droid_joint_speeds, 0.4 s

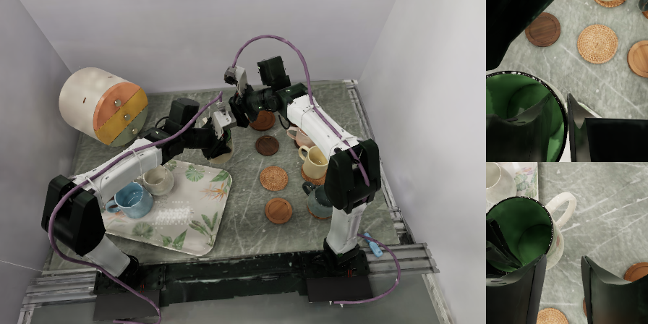R joints 22 107 97 -31 -41 -26, 418 -32 234, 30 82 -49, 93 -37 -6, 39. L joints -35 97 74 -18 29 24, 336 -9 187, 28 -79 -54, -95 -32 -3, 14. Camera -140 -40 909, 50 -2 -87, -7 -100 -2

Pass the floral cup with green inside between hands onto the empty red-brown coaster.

[0.00, 0.00, 0.00, 0.00, 0.00, 0.00, 0.58, 0.00, 0.00, -0.01, 0.00, 0.00, 0.00, 1.00]
